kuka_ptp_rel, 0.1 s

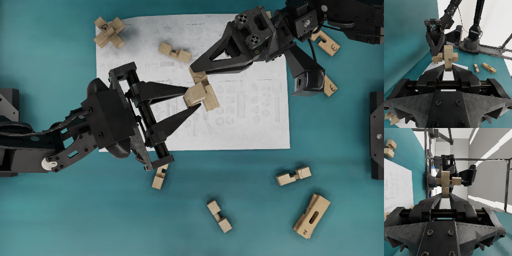R joints -36 14 30 -72 -73 -47, 96 -5 233, -50 86 0, 1 0 100, 19. L joints -6 -4 42 -57 -32 43, 50 10 218, 37 -88 -29, -92 -39 1, 18. Camera -4 6 698, 2 0 -100, 1 -100 0

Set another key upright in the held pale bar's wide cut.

R: PTP_REL {A1 -0.16, A2 0.04, A3 0.11, A4 0.09, A5 -0.06, A6 -0.06}
R: GRIP(0.0)
L: PTP_REL {A1 0.01, A2 0.16, A3 -0.06, A4 0.06, A5 -0.06, A6 -0.12}
L: GRIP(0.0)
